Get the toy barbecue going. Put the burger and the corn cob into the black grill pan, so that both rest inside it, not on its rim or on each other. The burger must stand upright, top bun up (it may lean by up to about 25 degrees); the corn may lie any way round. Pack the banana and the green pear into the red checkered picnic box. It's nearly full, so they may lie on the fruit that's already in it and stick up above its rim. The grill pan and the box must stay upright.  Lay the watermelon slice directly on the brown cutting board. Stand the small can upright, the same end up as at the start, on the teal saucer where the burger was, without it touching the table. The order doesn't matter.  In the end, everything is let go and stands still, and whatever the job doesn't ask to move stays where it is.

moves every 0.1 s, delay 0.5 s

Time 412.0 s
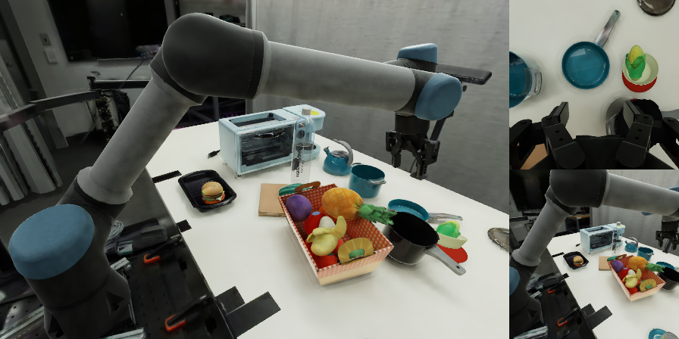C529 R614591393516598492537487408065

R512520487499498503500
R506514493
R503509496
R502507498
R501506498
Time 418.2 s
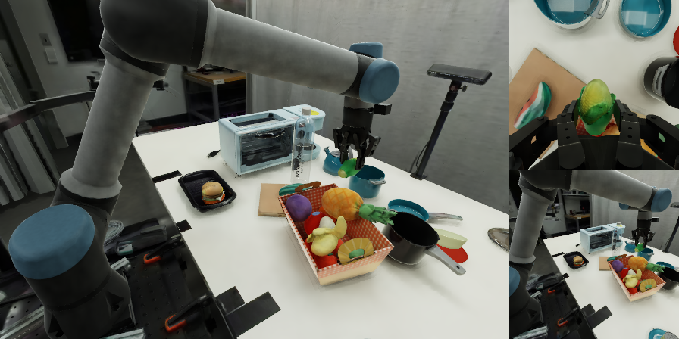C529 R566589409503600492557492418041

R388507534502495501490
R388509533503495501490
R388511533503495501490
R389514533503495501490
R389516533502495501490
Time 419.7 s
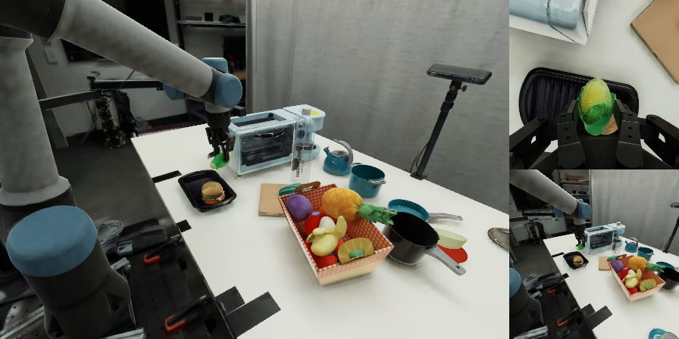C529 R466603443500600499568499427041

R492509502
R496505501
R498503500
R499502500
hold
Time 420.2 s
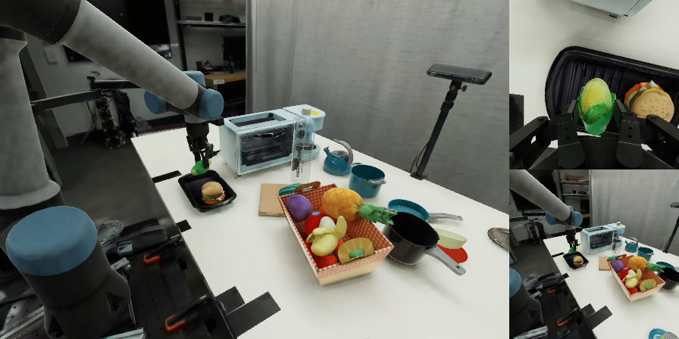C529 R454611448500600500569500428041

hold
hold
hold
R500509501
R499520503
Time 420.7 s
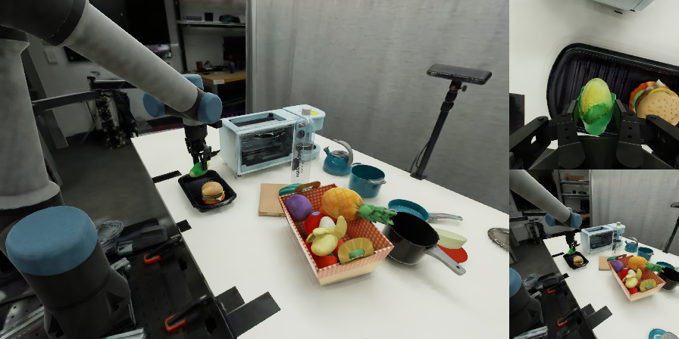C529 R453612448500600500569500428041

R499529503
R499535502
R500533501
R500529500
R500521500
R500513500
R500507500500500500520
R500503500500500500520
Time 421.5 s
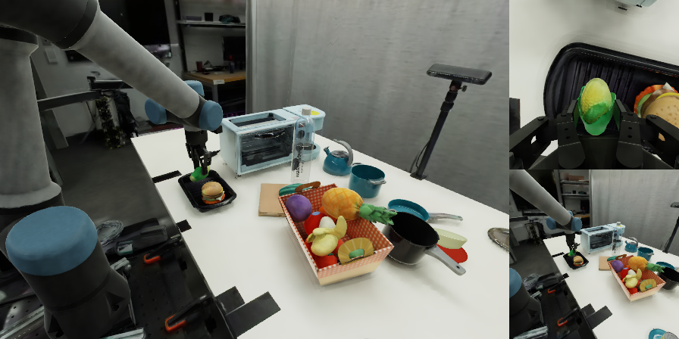C529 R453620449500600500569500428041

R500502500500500500520
R500501500500500500520
R500500500500500500519
hold
hold
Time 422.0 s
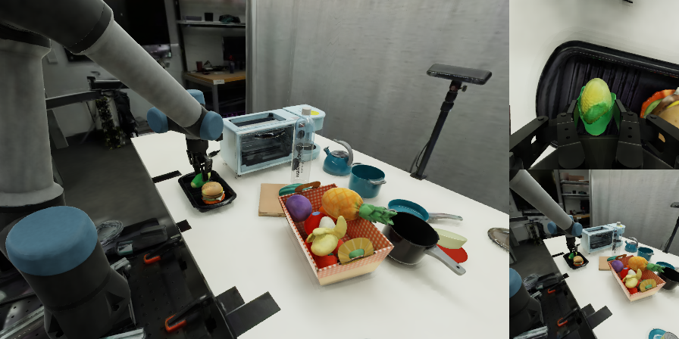C529 R453624449500600500569500428041

hold
hold
hold
hold
hold
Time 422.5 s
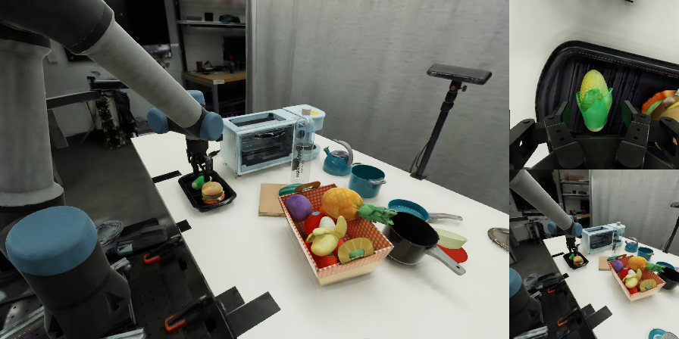C529 R453624449500600500569500428061

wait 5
R500488501
R500477501
R501457501
R501441501
R501431501
R501425500
R500437500
R500450499
R500467500
R500480500
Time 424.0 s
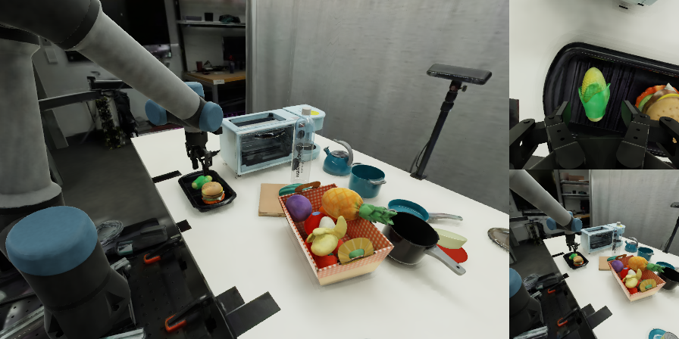C529 R453614449500600500569500428061

R500489500
R500495500
R501497501
R501499501
hold
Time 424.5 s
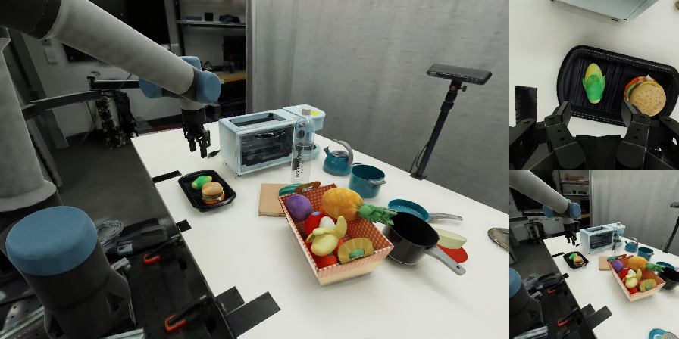C529 R453598449500600500569500428061

hold
hold
hold
hold
hold
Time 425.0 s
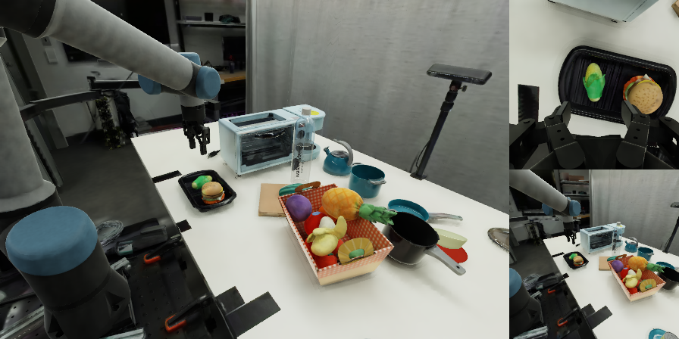C529 R453597449500600500569500428061

hold
hold
hold
hold
hold
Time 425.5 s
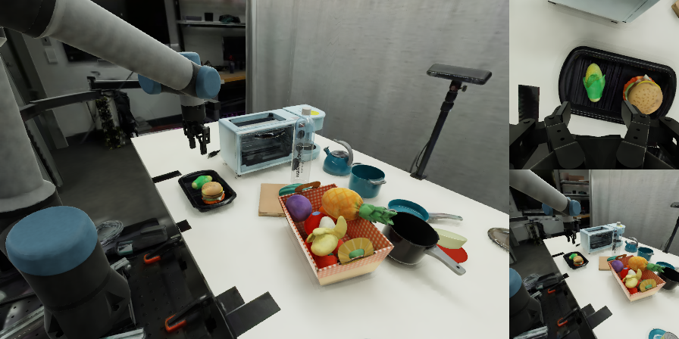C529 R453597449500600500569500428061

hold
hold
hold
hold
hold
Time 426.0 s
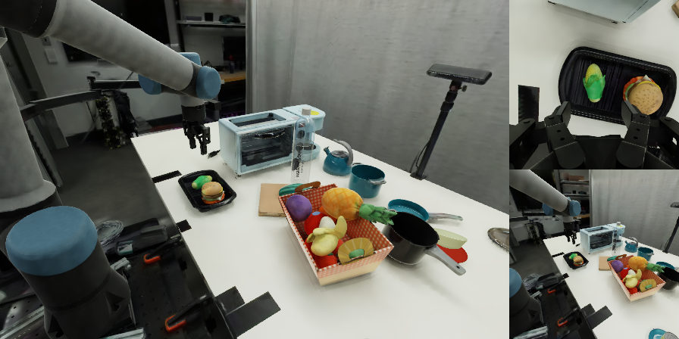C529 R453597449500600500569500428061

done
